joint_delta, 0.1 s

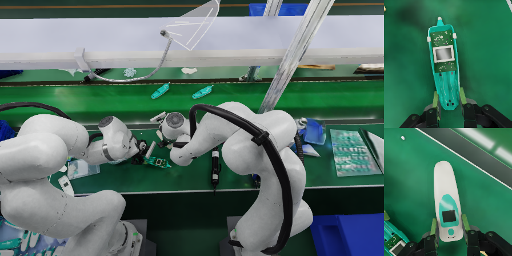R joints 20 22 17 -133 -28 167 24, 445 84 56, 20 15 -97, 62 -78 1, 40. L joints -114 -21 116 -156 -2 159 112, 367 200 23, -10 -33 -94, -96 30 0, 32. Camera -97 -8 1145, 50 -3 -87, -3 -100 1

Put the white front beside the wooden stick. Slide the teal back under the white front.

R321493625456554518254461 L602532357480445485490468
